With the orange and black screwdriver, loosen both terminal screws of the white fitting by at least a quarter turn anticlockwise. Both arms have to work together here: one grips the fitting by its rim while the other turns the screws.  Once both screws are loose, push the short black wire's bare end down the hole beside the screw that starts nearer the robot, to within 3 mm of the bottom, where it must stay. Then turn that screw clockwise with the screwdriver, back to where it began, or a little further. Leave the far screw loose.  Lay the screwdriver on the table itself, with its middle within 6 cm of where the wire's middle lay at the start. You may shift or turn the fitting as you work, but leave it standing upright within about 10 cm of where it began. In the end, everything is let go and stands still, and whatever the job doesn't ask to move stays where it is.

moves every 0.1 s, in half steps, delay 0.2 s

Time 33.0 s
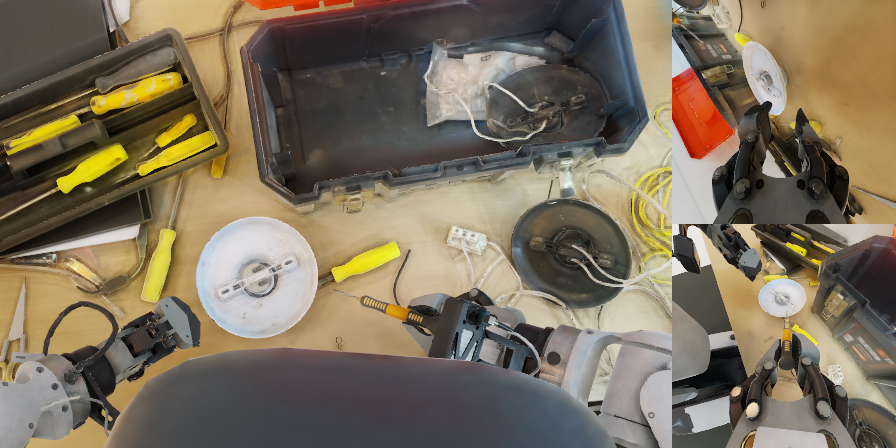C581 R518720259415544529530495595013e607677173 L459739259560568542444573461029e367638221

R508508499512494495490
R506504500508498497490
R504504498e510490505
Re509492507
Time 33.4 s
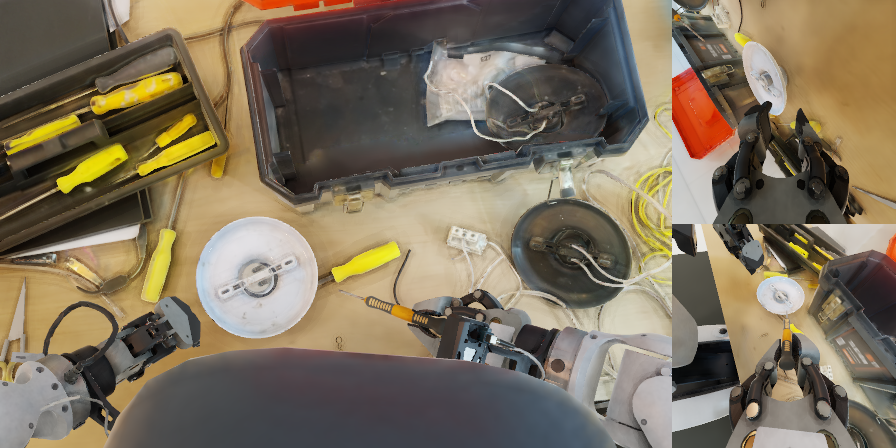C581 R520722259416545529525486596013e610674174 L459739259560568542445573461029e367638221

hold
hold
hold
L509510507
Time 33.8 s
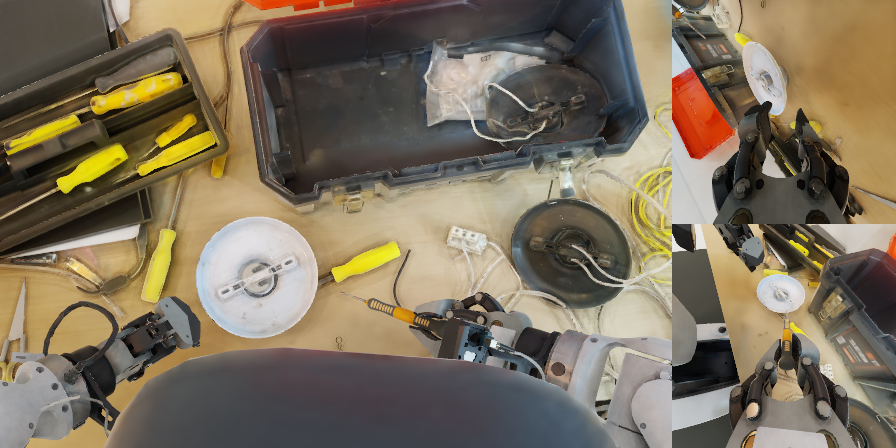C581 R520722259416546529525486596013e611673174 L459739259560568542445573461029e367639222

L517518513
L513514511
L511512511
L511514511
L513514513
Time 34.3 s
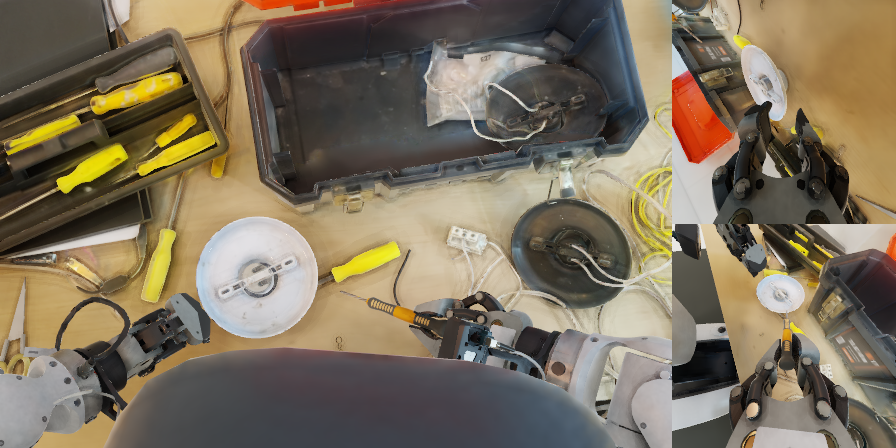C581 R520722259416546529525486596013e611673174 L462742261560568542444573461029e369642223

L509510511
L505506510
L505506508
L507508508
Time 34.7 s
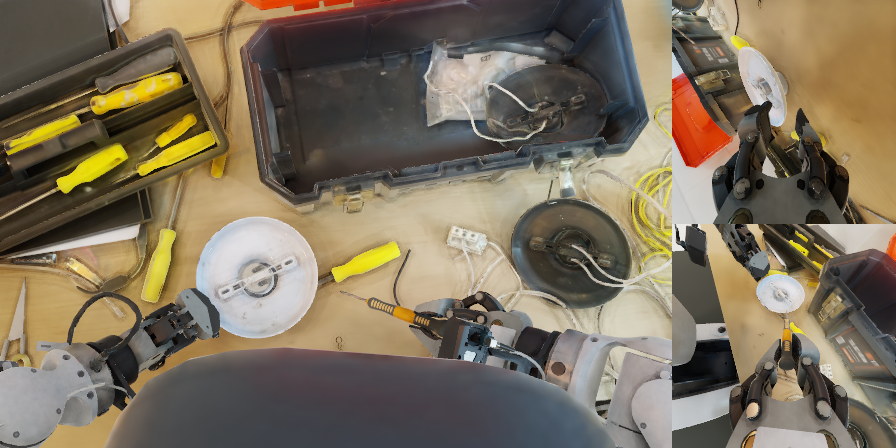C581 R520722259416546529525486596013e611673174 L464744262560568542445573461029e370645225

L507508508
L507508510
L503506508
L500504506500498500471
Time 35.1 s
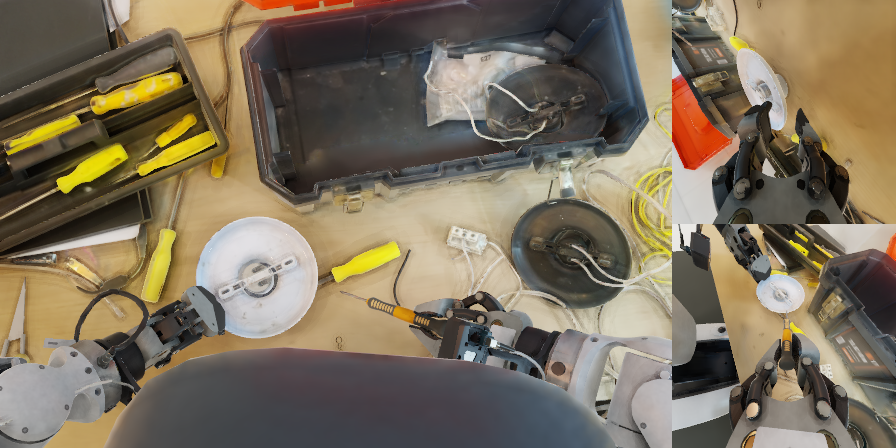C581 R520722259416546529525486596013e611673174 L465746263560568542444573461029e370647226

L498502504500498500471
L500500504500498500482
L500500502500498500495
L500500502500498500495
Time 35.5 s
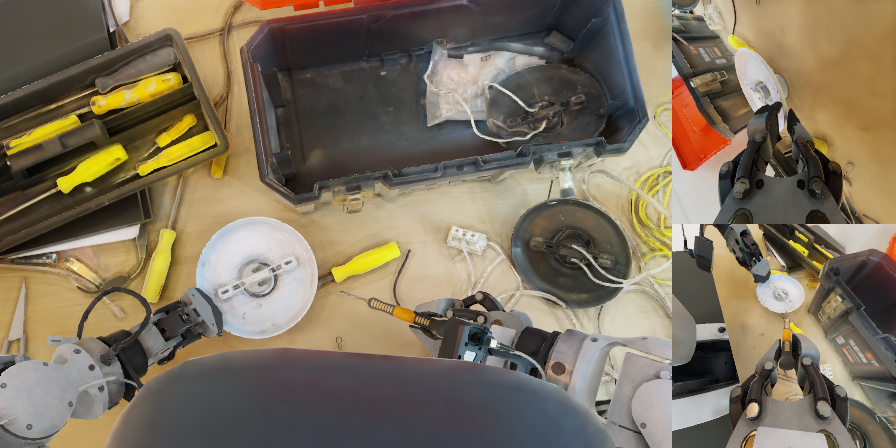C581 R520722259416546529525486596013e611673174 L465746264560568542445573460006e371647226

L500500500500500500495
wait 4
L500498500
L500496500
L498494504500508500495
Re511492511 L497492510500516500495
